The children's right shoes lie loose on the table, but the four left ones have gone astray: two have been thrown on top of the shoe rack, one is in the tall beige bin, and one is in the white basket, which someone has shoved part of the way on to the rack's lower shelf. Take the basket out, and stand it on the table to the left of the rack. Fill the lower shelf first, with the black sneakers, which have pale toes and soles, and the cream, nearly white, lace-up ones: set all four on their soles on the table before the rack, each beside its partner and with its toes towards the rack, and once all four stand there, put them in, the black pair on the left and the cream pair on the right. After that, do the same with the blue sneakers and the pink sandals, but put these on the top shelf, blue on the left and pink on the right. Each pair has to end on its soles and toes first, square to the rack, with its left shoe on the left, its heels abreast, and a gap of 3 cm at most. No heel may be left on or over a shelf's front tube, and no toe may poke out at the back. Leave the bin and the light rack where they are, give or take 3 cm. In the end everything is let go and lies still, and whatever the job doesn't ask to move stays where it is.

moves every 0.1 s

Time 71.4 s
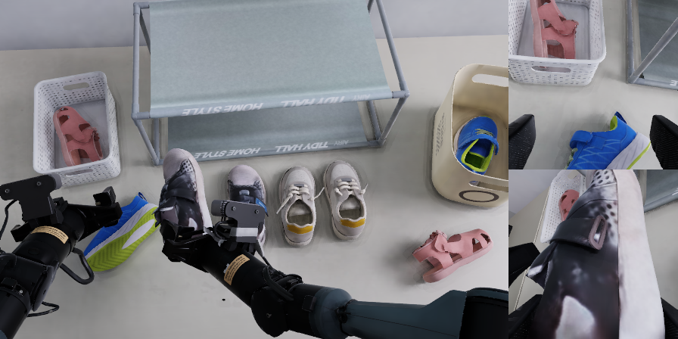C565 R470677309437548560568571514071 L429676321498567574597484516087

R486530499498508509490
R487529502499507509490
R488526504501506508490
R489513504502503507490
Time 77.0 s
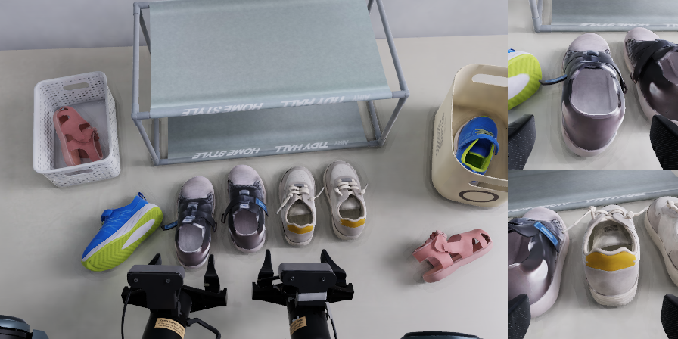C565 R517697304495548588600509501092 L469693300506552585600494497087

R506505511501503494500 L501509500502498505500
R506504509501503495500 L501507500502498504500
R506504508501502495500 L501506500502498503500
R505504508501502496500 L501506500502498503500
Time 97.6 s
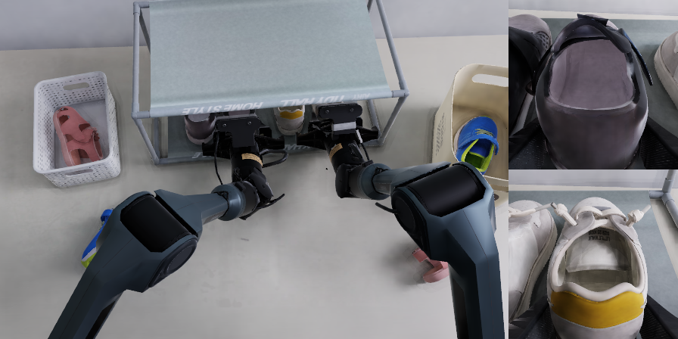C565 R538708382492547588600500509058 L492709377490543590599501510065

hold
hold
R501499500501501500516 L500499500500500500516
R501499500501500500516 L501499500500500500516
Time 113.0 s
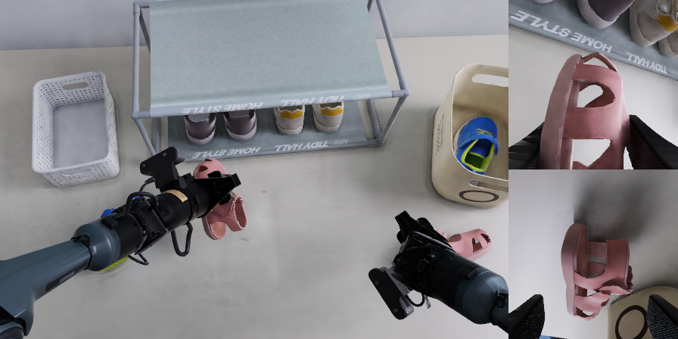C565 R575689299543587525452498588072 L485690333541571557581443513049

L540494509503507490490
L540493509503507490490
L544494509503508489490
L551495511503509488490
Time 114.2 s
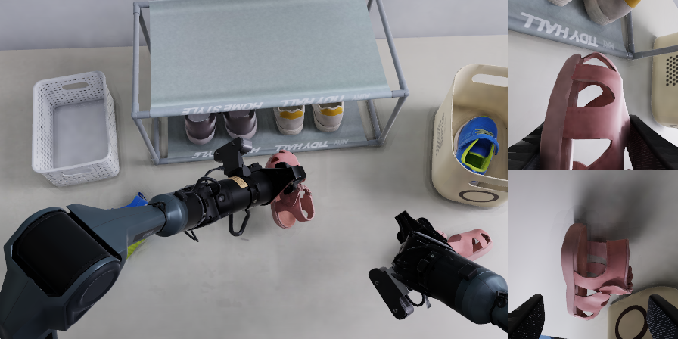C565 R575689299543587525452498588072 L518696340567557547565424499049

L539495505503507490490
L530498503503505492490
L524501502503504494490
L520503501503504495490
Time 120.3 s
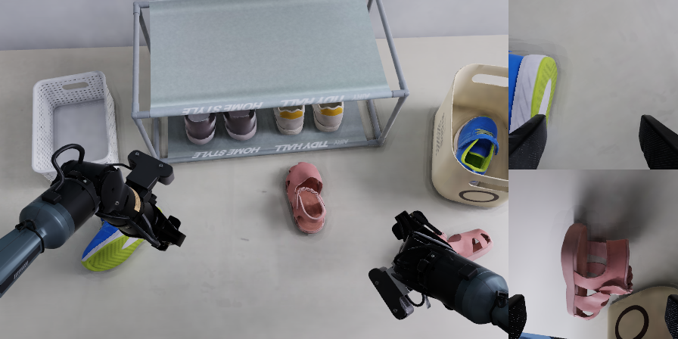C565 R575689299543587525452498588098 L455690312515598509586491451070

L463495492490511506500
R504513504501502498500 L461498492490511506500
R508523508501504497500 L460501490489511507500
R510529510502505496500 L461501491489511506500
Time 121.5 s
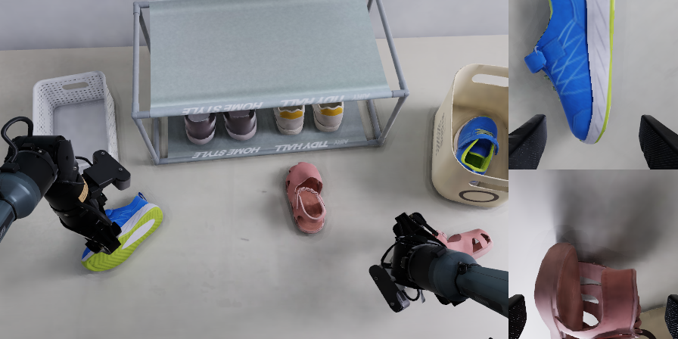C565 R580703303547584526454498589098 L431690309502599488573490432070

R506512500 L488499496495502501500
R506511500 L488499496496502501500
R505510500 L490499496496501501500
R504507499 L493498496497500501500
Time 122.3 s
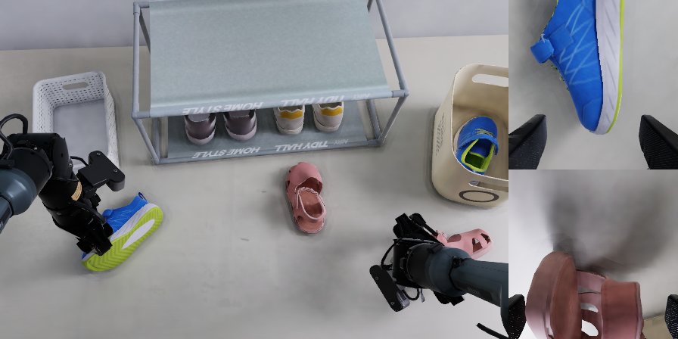C565 R581705304547584526454498589098 L428690309501599486571489430070

R503503498 L498498497
R503502498 L498499498
R502502499 L499499499
L499500499
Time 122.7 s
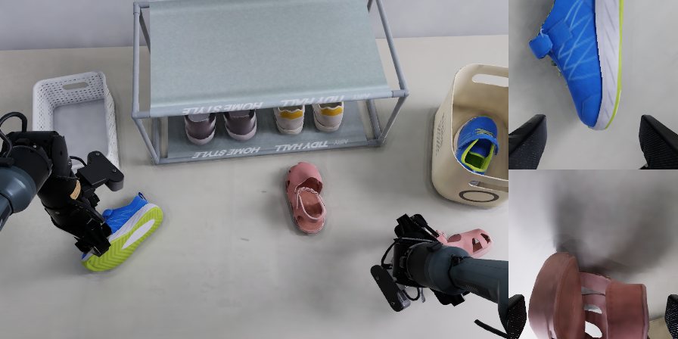C565 R582706303547584525455498589098 L428690308501599484571488431070

hold
hold
hold
hold
R500500500500500500460 L500500500500500500523
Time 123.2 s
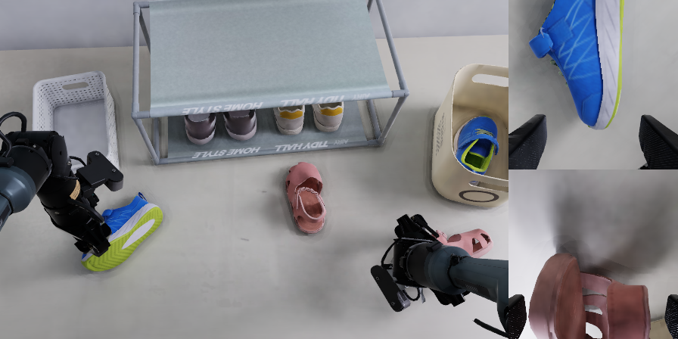C565 R582706303547585525455499589091 L428690308501599484571488431076

R500500500500500500460 L500500500500500500523
R500500500500500500460 L500500500500499500511
R500500500500500500460
R500500499500500500460
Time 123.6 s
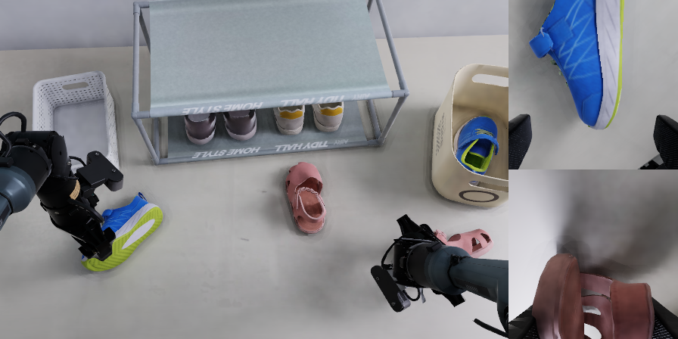C565 R582706303547585525455499589060 L428690308501599484571488431093

R500499500500500500460
R500499500500500500460
R500500500500500500460
R497485500
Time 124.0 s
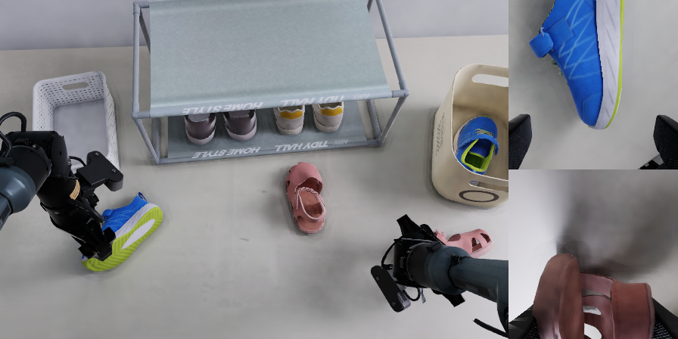C565 R582706303547585525455499589059 L428690308501599484571488431093

R494470500501499501490
R494468501
R481472502504493505490
R468477502507487508490
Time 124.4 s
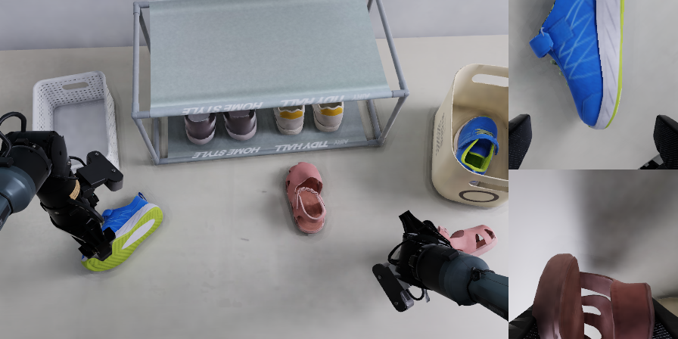C565 R579698303544585528452495588059 L428690308501599484571488431093

R470483503507488508490
R468488502506487510490
R464491502506485512490
R459492505507482515490
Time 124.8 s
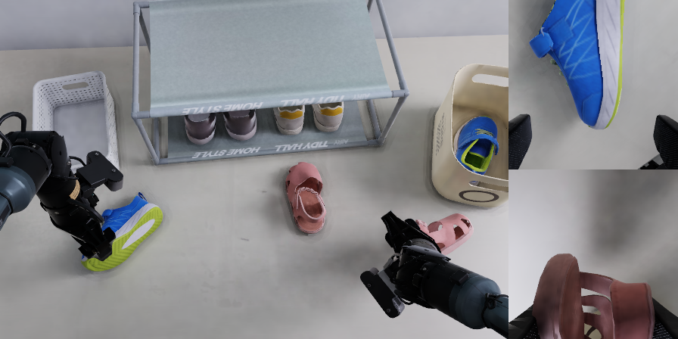C565 R569695304529587540441483579059 L428690308501599484571488431093

R457492508508481516490
R462492514509480516490
R466492520509480515490
R471492524509479515490
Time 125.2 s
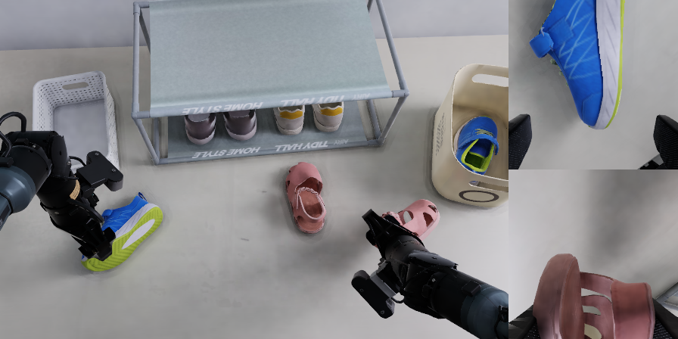C565 R558694309506586551431466564059 L428690308501599484571488431093

R474491527509478516490
R477492526508478516490
R479493525508478515490
R482495523507478515490
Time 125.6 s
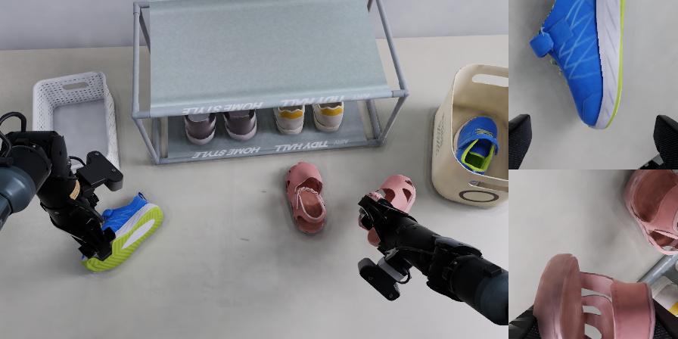C565 R553692318480580557427449546059 L428690308501599484571488431093

R484495521506478515490
R485495519506478516490
R485493518507477517490
R486493518508478517490
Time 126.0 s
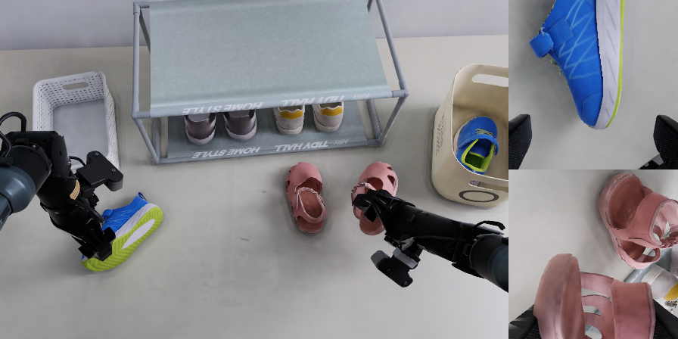C565 R550694323455572553429435528058 L428690308501599484571488431093

R487493516508478517490
R487497513508479517490 L500513500496499496500
R487500511507480517490 L501524500493497493500
R489498508506486512490 L501522501494498493500
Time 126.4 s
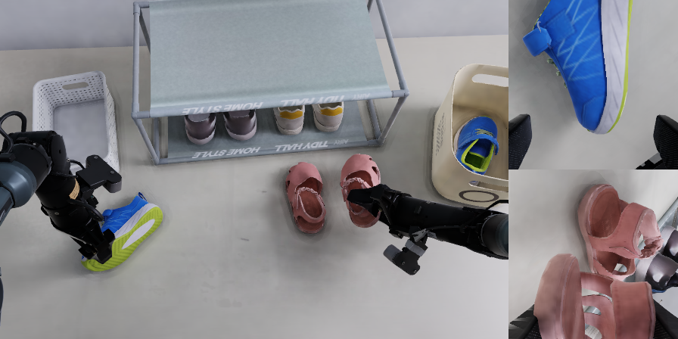C565 R547695326433559544438422510058 L427694307504597477573482434093

R491501506505491508490 L504521501497499495500
R493505505504494506490 L505519500500500497500
R495507505504496505490 L505519499
R496505507504497504490 L505518496500501498500
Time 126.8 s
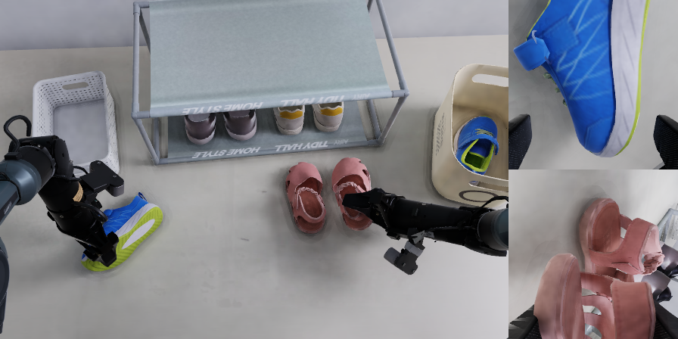C565 R545699326427555540442419504058 L427700307506597475573479435093

R497502508504498504490 L505516496
R497501508504499503490 L505513497
R498500508504499503490 L505512497499501499500
R498500508504500503490 L505511498
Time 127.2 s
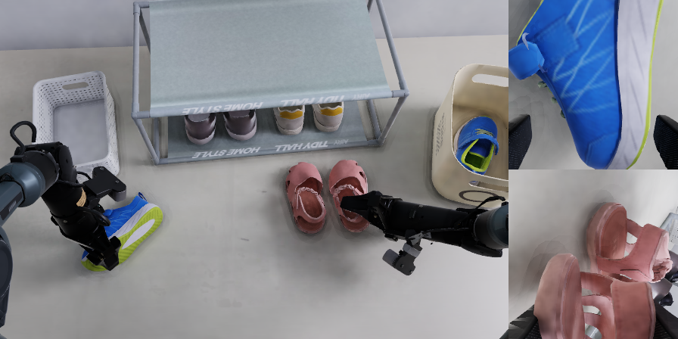C565 R544702326425554539443418503058 L427704307506596474573478435093

R497499508503500503490 L505511497
R498499508503500503490 L505510497
R498497507503500503490 L505507497
R498496507503500502490 L505505498
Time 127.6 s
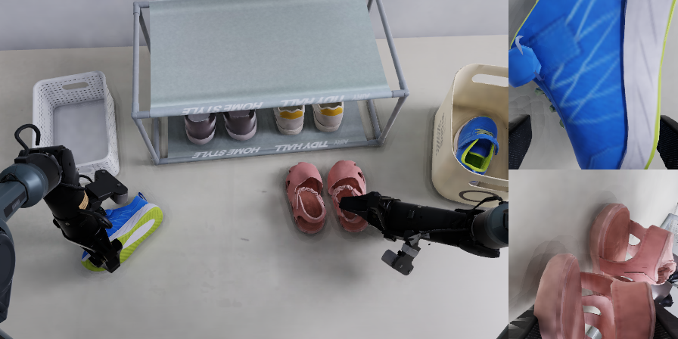C565 R544703326424553538444417502058 L427706306506596474573478436093

R499495507503500502490 L505503498
R499495506503500502490 L505503498
R499495507503500502490 L505503498
R499495506 L505503498
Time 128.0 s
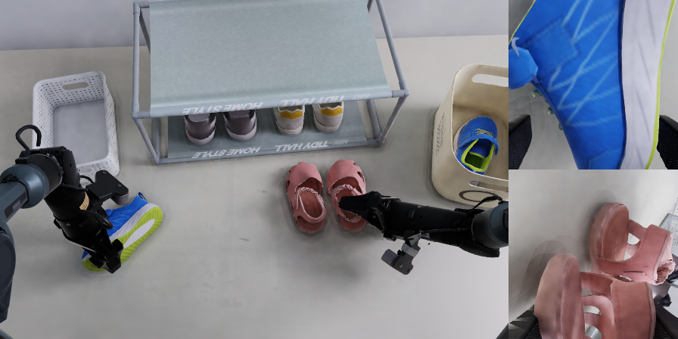C565 R544703327424552539444417501058 L428706306507596474573478436093

R499496505 L504502499
R500497504 L503501499
R500498502
hold
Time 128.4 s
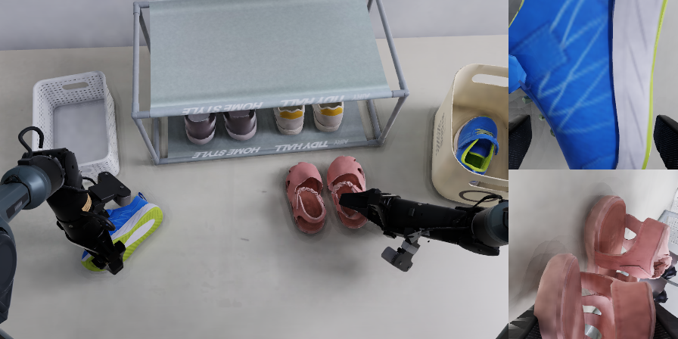C565 R544702328423550540445416499058 L429707306507596474573477435093

hold
hold
hold
R500500500499500500523 L500500501500500500460
R500500500499500500523 L500500501500500500460
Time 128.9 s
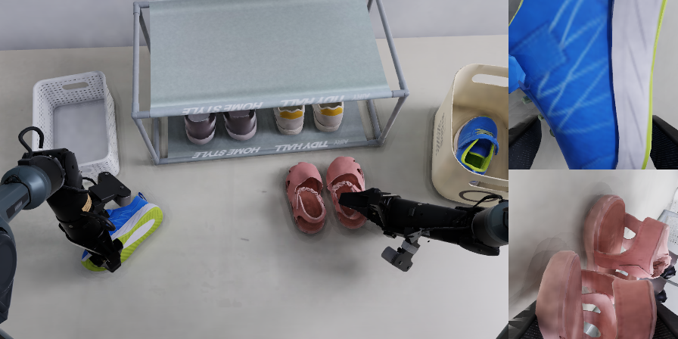C565 R544702328423550540445416499070 L429707306507596474573477435070

R500500500499500500518 L500500500500500500460
L500500500500500500460
L500500500500500500460
L500500500500500500460
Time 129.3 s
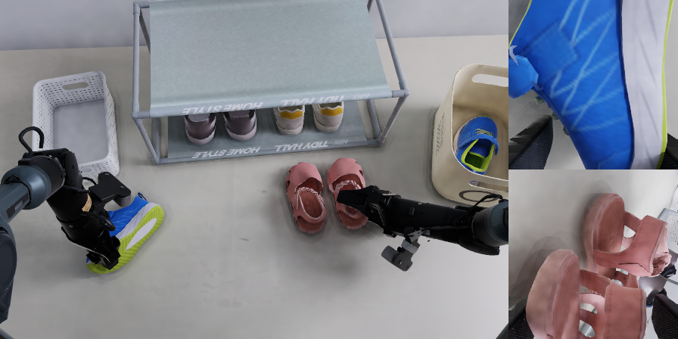C565 R544702328423550540445416500079 L429707306507596474573477435061

hold
R515499498 L502487502501502500490
R530497497 L504474503503503500490
R526497497 L504475503503503500490
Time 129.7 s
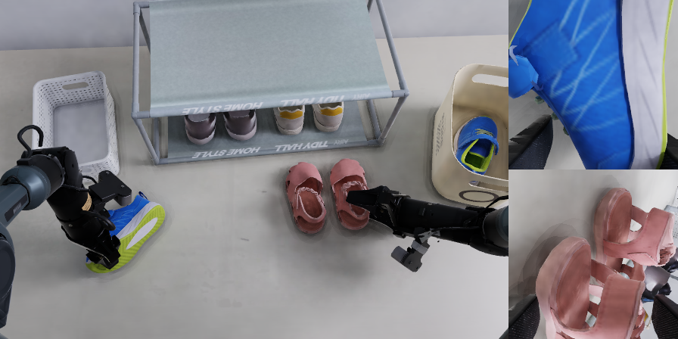C565 R549702328424551540445416501079 L430704305507597475571477434061

R525487498500501500500 L505478506505505500490
R526478499500502500500 L506483507506506500490
R529473500500503500500 L508484508507507501490
R522467504499508501500 L509486510508509501490
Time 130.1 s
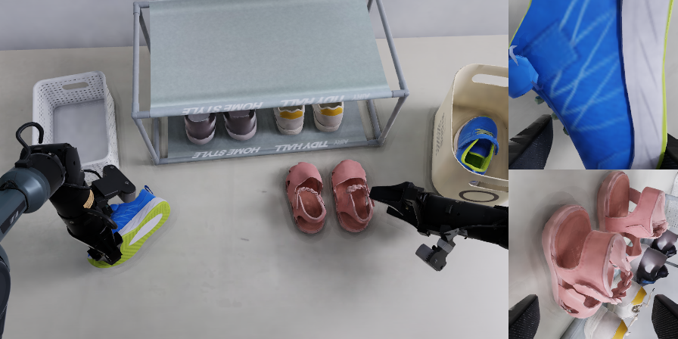C565 R558696328425551543445416503079 L432699307506598479567480429061

R515462507498512501500 L511489511509510501490
R510462510498514502500 L510491512510510501490
R510463511497517502500 L511493514511511501490
R512464512496519502500 L512494513511511501490
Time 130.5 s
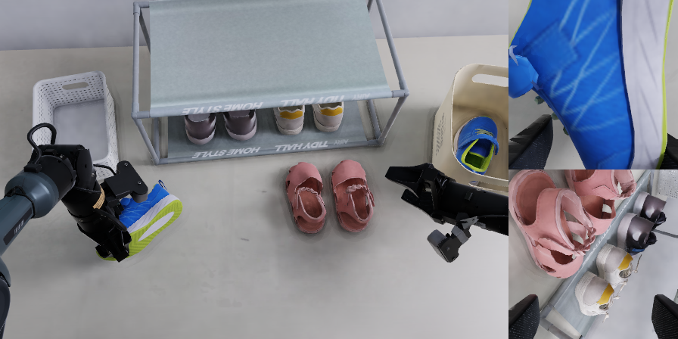C565 R562683331431550553448415512079 L437698309505599487559487420061

R511470512496517502500 L510496511510510502490
R512469514497519503500 L511496511511510502490
R513466518498521503500 L512496512512511501490
R511472516499517502500 L509496511510509501490
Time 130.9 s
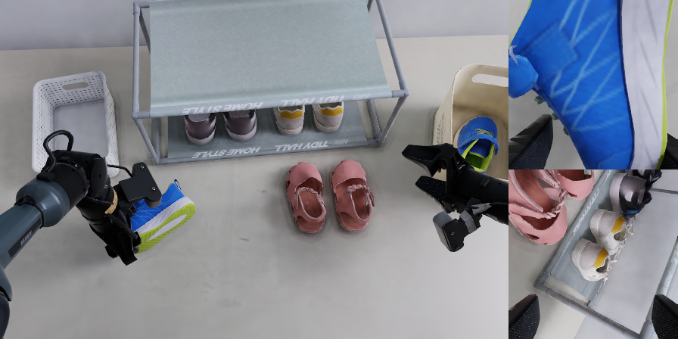C565 R567673335442550564455415526079 L442697311503600496549494413061

R513472519499518503500 L511496512511510501490
R516471521499521504500 L514496514512512501490
R521471526500525505500 L517495515514514501490
R524473528500526505500 L518494516515514501490
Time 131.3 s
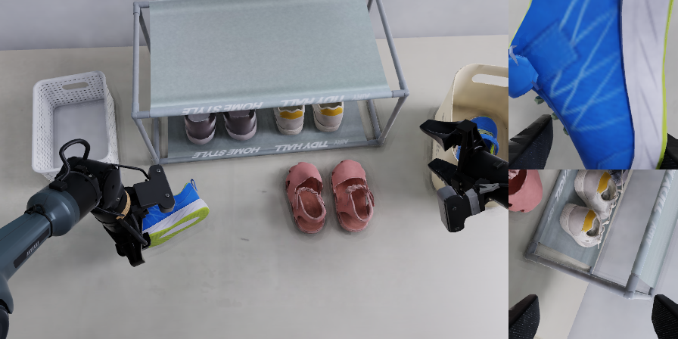C565 R572665341455549575465413536079 L447698314504600506537504407061

R528480529500526506500 L518494516516514501490
R530484529500527506500 L519494516516514501490
R531488527499527506500 L519494516516515500490
R532492526499527506500 L520493517515515500490
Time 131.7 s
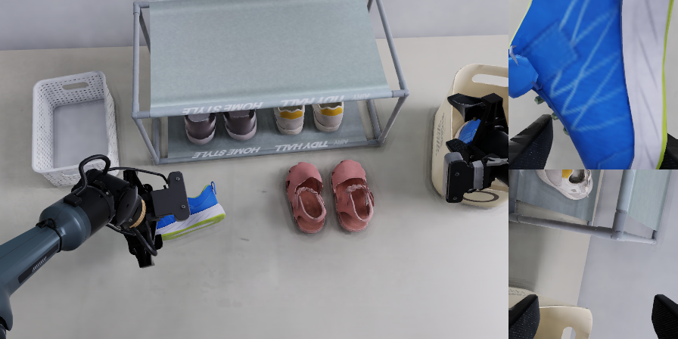C565 R582660350475548584482412544079 L453698317506598519521517404061

R532496524498526506500 L520493517515515500490
R532500523497526506500 L520492517516514500490
R531504521496525507500 L521492517516514499490
R530505519496525508500 L521492517516514499490
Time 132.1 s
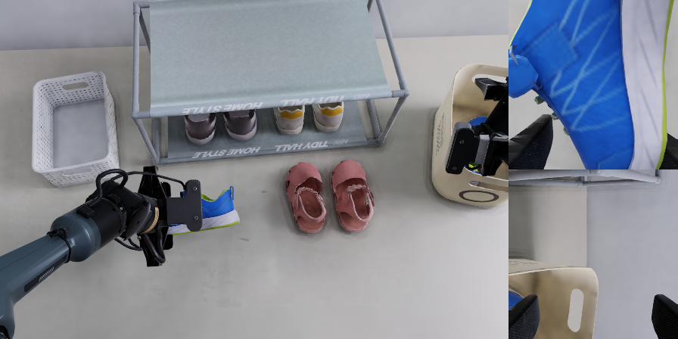C565 R592660357495549587500413549079 L460698320510595531505530405061

R527508516495525509500 L522491516516515499490
R525509514494525509500 L523491516515515498490
R522511512493525510500 L523492516515515498490
R521512510493524510500 L523492516515515498490
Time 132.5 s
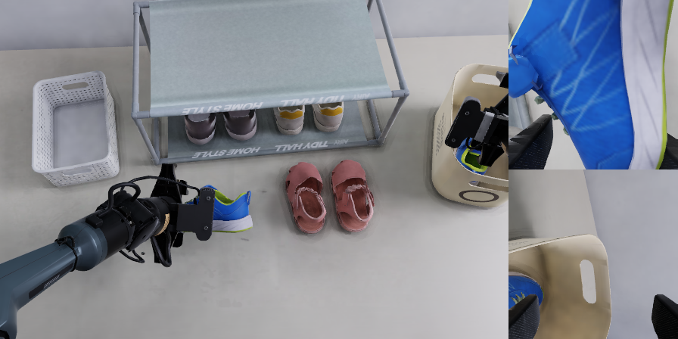C565 R600663361513554583522417551079 L466697324518589541490544411061

R518513507493524510500 L523493515515515498490
R516513505492523511500 L522494515514515498490
R514512503492523511500 L522494515513515497490
R512512502492522512500 L523494515512515496490
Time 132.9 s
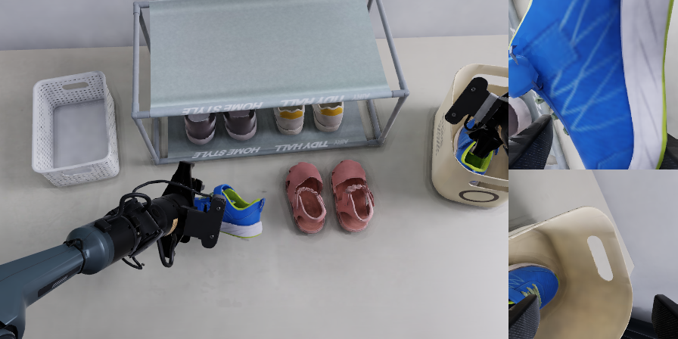C565 R605666363527562574545424548079 L473697327527583549475555420061

R511512500491522512500 L523494514512516496490
R509512499491521512500 L523494513512517496490
R507511497491521513500 L522494513512517496490
R505511496491521514500 L521493513511518496490
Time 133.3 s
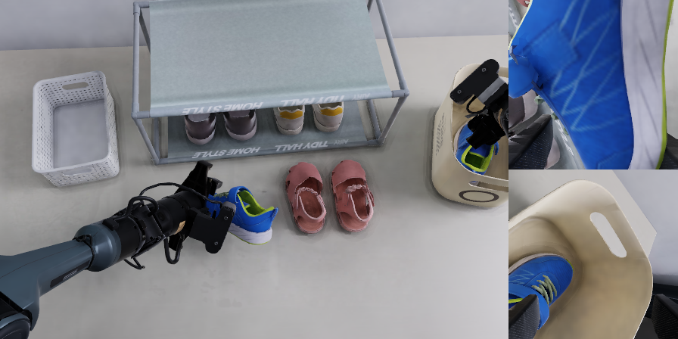C565 R609669363534572561565435540079 L480697330539577551462564433061

R504510494491520514500 L519493514509517495490
R503510493491520515500 L519493515509517495490
R502510493491520515500 L520491515509517494490
R501510492491520515500 L520489517509517494490
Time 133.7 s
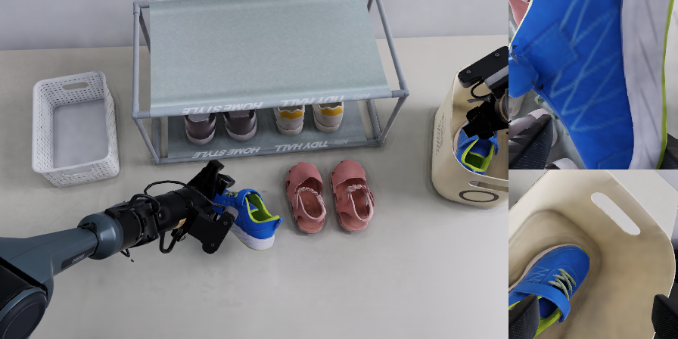C565 R610672362534581548582450528079 L485698332550572548452569446061

R501510491491520515500 L519488516509517494490
R502510490491520515500 L519489515508518494490
R502510489491520516500 L518490514507518494490
R501510489492519516500 L517489514507518494490
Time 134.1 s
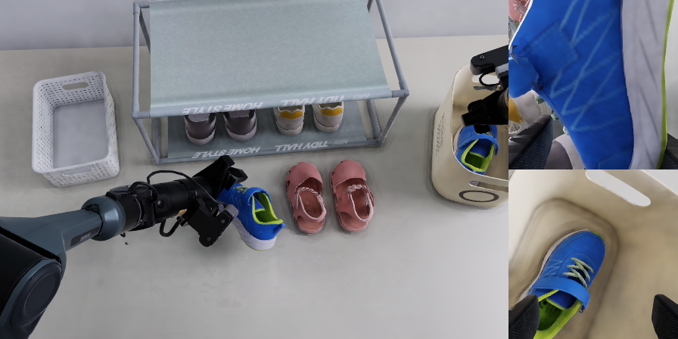C565 R611674360529589534593466512079 L490698335562567541445574462061

R500510489492519516500 L516490513507518494490
R499511489492519516500 L516490513507518494490
R498511489492519516500 L516491513506518495490
R497512488492519517500 L516492513506518495490
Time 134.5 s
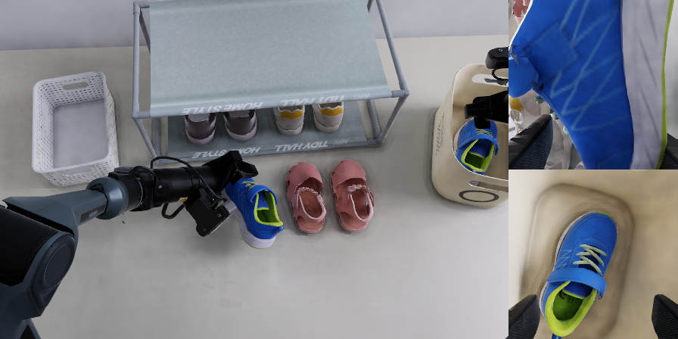C565 R611677358519595523598482492079 L495697339572562531442579477061

R496513489492519517500 L514497512506517495490
R496514489492519517500 L513502510505516495490
R496510492494513512500 L508500507504511497490
R495509494496509509500 L506501506503507497490
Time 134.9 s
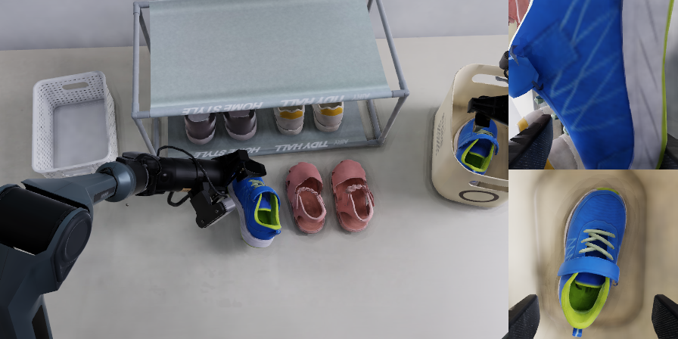C565 R611681355508599515597496474079 L499700341578559521442581489061

R495507495497506507500 L504501506502504497490
R495507496497505506500 L503502506502503497490
R495506496496505506500 L503501506501502497490
R496506496496504505500 L503499507501502497490
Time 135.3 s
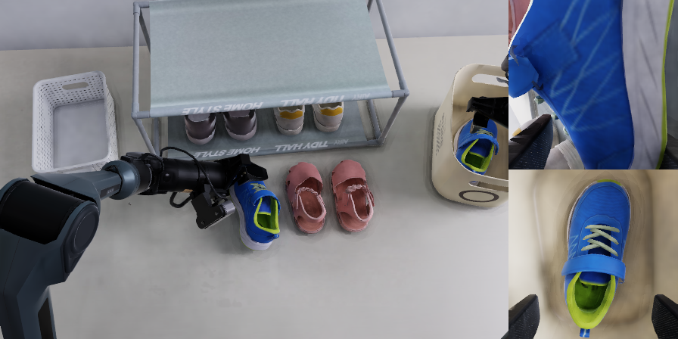C565 R610683355504599512595500468079 L499704341579559518442581492061

R496505496497504505500 L503499507502501497490
R496505496497504505500 L503501507502501497490
R496504496498503504500 L502502506
R497503496498502503500 L501502506
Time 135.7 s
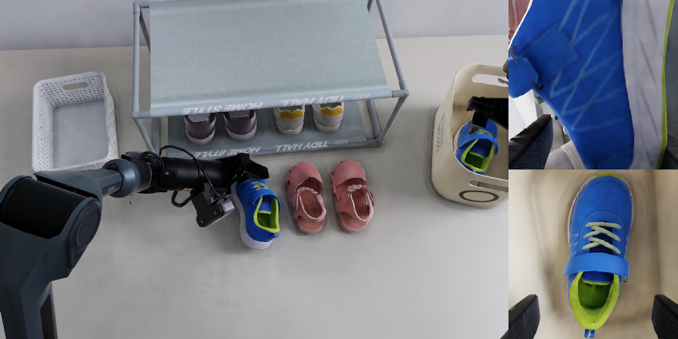C565 R610684355501599511593503464079 L500704341581556518444583495061

R497502496498501503500 L500502506
R497501496498500502500 L500502506
R497502496 L500502506
R497501496 L500502506
R497501497 L500502505
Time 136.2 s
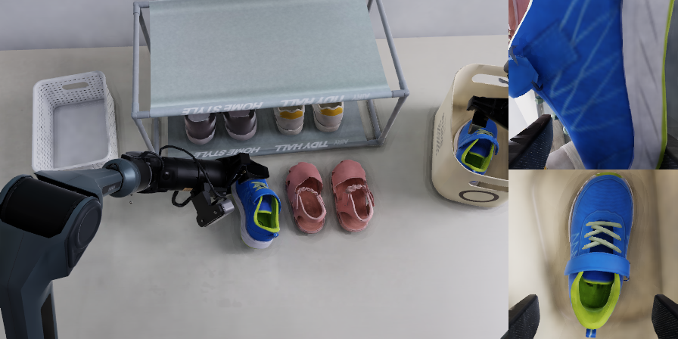C565 R610684354500599511593504463079 L500704341581555517444583495061

R498501498 L499502505
L499502505
L499502505
L499502504
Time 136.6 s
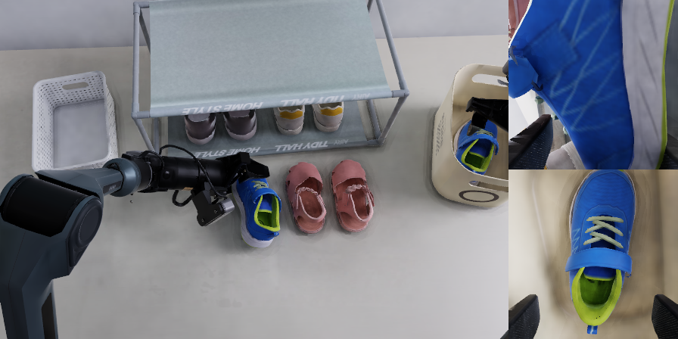C565 R609685354499600510593504463079 L500704342582555517445583495061

L499501503
L499501503
L499502503
L499501503500499501523
L499501503500500501523
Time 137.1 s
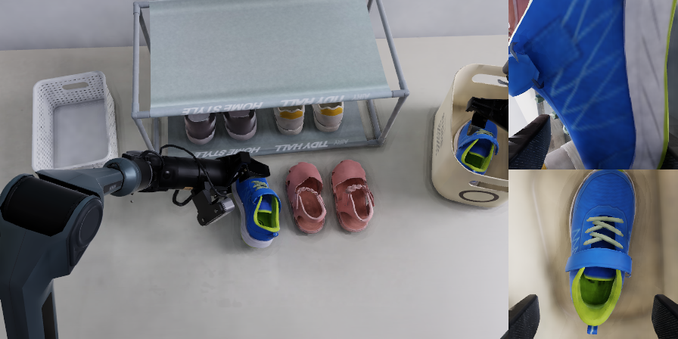C565 R609685354499600510593504463079 L500704342581555518445583495072

L499501503500499501518
hold
L499500498
L499500498
L499500498
L485499495
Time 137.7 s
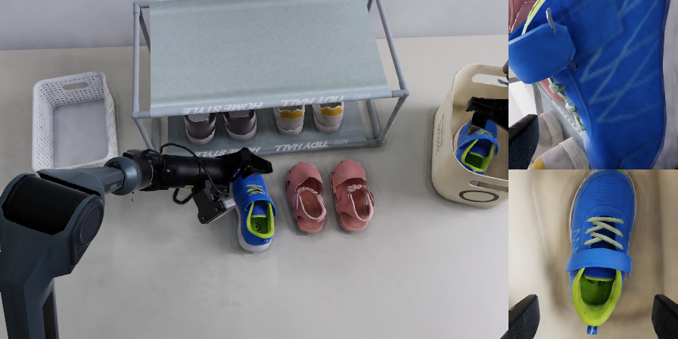C565 R609685354499599510593504463079 L500704343581556519444583495082

L471497493
R499507497503498498500 L462490490499500500500
R499513494506497495500 L459483490499500499500
R499515493507496493500 L465479490499500498500
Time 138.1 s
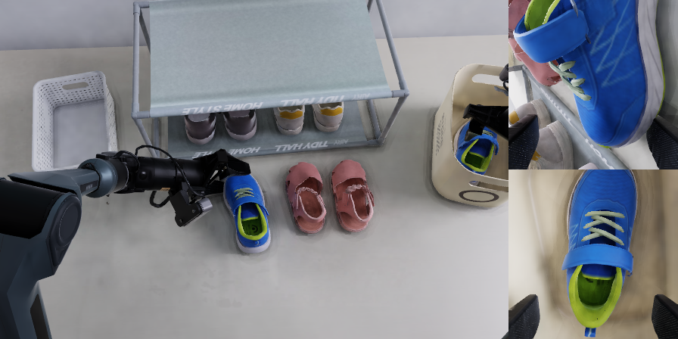C565 R609688352500599512593504464079 L488703342579558520443582492082

R500522499507496494500 L474478490497495496500
R501527504506497495500 L482480491495491494500
R501528505504497496500 L487483492495490494500
R501527505502498497500 L491486495495490494500
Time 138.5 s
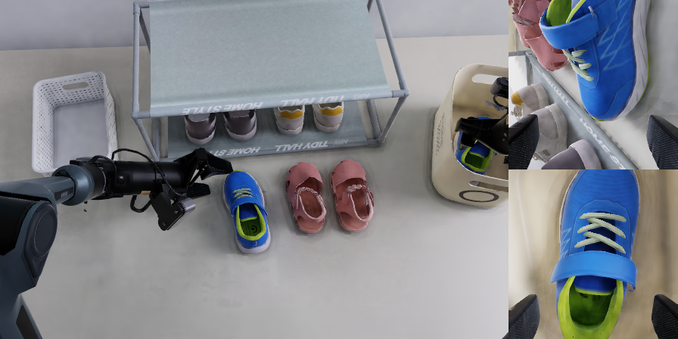C565 R610696352504598517594502466079 L481698339579557524446582482082

R501525503 L493487497497492494500
R500521502 L495489498497493495500
R500518501 L495491499498494496500
R500515501 L496491499498495496500
